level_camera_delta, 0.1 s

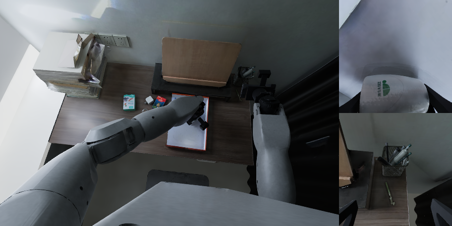R 404 711 401, 18 61 77, 98 -15 -12, 89. L 122 923 310, 0 100 0, -79 0 -62, 60. Base. Head 5 69. Camera 945, 0 94 35, 100 1 0

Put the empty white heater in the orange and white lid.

R500500500 L500500500500500500464 B500500500 E500500
